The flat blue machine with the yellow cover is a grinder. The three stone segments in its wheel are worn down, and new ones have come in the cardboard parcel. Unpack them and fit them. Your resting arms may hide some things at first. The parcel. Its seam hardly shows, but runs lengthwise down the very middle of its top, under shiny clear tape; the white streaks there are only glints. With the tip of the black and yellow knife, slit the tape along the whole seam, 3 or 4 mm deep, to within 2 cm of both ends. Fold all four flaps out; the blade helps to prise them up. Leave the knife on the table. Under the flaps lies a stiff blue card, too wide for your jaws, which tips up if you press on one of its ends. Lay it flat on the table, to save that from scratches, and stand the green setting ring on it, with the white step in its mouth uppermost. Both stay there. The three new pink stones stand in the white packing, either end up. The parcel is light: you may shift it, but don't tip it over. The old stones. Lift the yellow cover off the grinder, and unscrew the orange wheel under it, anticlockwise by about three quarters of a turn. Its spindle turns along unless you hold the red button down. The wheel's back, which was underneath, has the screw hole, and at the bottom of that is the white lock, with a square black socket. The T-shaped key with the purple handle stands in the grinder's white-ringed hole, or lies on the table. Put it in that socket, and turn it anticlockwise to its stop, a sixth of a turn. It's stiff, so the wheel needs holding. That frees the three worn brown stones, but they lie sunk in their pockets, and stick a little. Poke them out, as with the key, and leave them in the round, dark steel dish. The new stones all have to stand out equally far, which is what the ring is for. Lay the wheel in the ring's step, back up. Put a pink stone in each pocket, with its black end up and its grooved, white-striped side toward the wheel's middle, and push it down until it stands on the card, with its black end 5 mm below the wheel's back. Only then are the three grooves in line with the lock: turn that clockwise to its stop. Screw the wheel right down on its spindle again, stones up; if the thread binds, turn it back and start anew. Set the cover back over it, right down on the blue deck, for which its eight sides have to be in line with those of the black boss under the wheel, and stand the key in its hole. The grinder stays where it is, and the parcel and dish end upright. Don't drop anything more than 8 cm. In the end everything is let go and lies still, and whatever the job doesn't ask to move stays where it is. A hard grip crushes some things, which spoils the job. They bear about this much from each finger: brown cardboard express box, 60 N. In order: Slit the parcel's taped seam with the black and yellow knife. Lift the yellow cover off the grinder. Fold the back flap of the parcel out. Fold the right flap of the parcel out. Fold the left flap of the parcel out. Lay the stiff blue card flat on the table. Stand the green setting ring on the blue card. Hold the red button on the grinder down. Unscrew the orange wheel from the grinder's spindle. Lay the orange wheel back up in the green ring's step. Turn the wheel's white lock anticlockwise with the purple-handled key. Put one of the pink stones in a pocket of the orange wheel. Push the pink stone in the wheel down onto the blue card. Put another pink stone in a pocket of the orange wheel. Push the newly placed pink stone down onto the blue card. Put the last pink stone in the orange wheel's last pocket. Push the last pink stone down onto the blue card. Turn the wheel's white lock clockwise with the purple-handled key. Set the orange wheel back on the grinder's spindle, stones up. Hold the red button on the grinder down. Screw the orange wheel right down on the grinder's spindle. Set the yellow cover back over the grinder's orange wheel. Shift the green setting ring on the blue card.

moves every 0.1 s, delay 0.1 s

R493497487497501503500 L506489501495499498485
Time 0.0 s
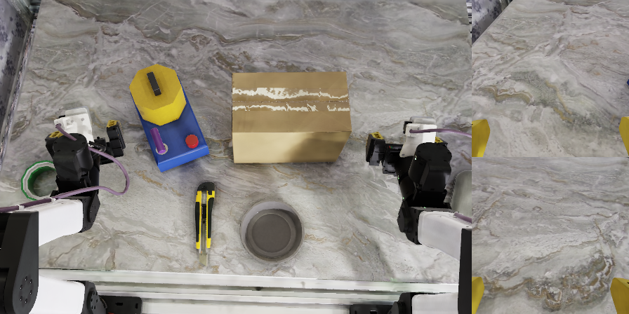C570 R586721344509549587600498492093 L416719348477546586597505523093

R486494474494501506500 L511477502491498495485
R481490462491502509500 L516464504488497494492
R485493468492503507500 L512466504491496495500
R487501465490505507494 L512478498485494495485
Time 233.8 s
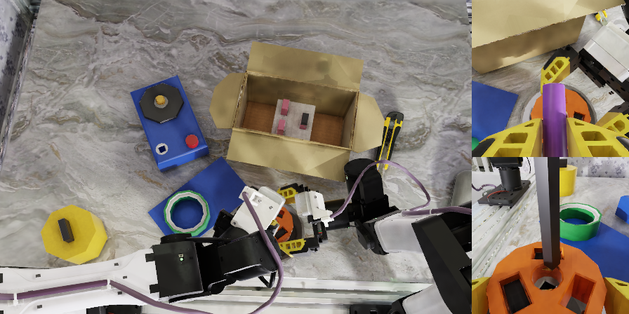C570 R516718295403521489489503599078 L512695294543568560584494446015

R499495497501497503490 L493525495496502508490
R499495498501498503490 L493524495495502508490
R499495499501498502490 L493524495495502509490
R499495499 L492524494495502509490
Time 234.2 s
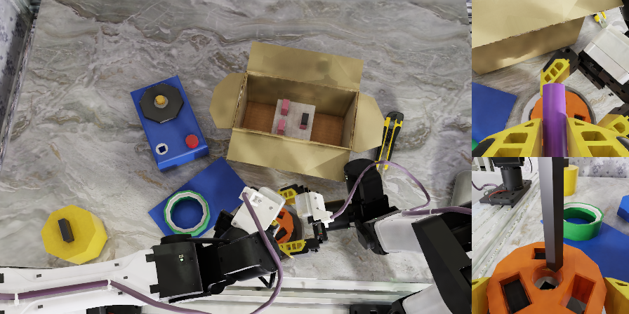C570 R516718294403521488488503599078 L512695294544567560584493446015

R499495499 L492524494495502509490
R499495500 L492524494495502509490
R499495500 L492523494495502509490
R499495500501499502490 L492523494495502509490
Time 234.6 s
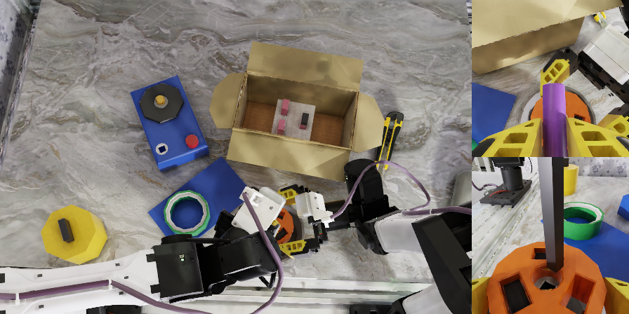C570 R516718294403521488488503599078 L512695294544567560584493446015

R499495500501499502490 L492523494495502509490
R499495500501499502490 L492523494495502509490
R499495500501499502490 L491523494495502509490
R499495500502499502490 L491523494495502509490
R499495500501499502490 L500500500500500500490
R499495500501499502490
R499496501
L497504499
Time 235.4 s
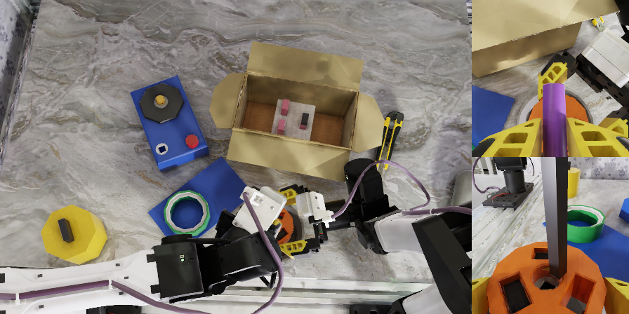C570 R516717294403519487487504599078 L513695294545566560584492446015

L497504499
L497505498
L497505498498501503490
L492502496498501504490
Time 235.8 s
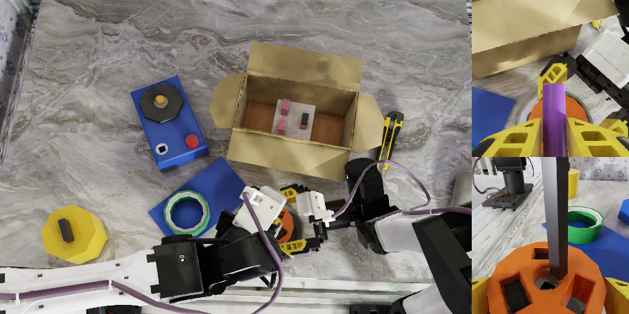C570 R516717294403519487487503599078 L513694295545566561584492447015

L487499494498501506490
L487493493498501504490
R501502500 L488487493498501503490
R501505501499502498490 L489490494498500503490
R501508502499503496490 L490493495498500504490
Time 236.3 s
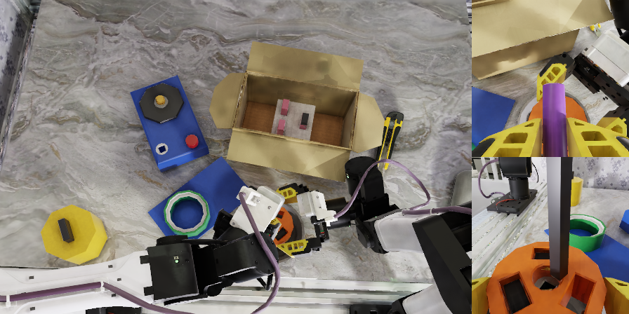C570 R516714293402515484484500599078 L512692294546565561584491446015

R501510503498504495490 L490496496498500504490
R501510503498504495490 L491496496499501504490
R502510503498504495490 L491496497499501504490
R501510503498504495490 L491496497499501504490
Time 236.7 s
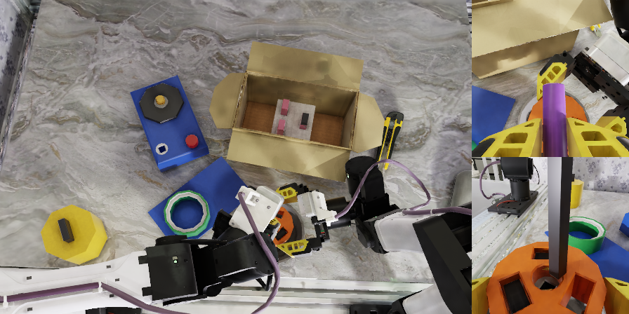C570 R515714293402515484483499599078 L512692294545565561584491447015

R501509502497503496490 L493495497499501503490
R502508501497503496490 L494495499
R502507500497502497490 L496495500
R501506500497502498490 L502493501
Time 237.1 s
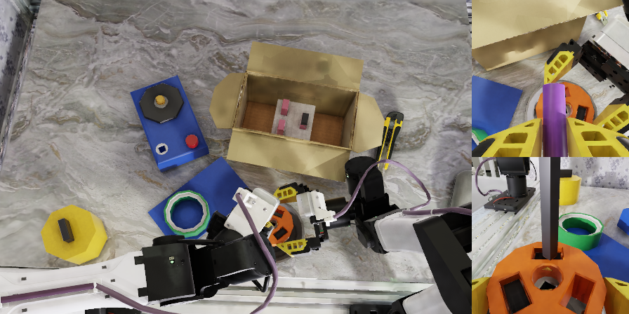C570 R516715294403517485485499599078 L508693293541569559584495446015

R501505500498501498490 L506491502501500496490
R501504500 L506491502501500496490
R501503499 L507491502501500496490
R501502500 L506493502501500496490
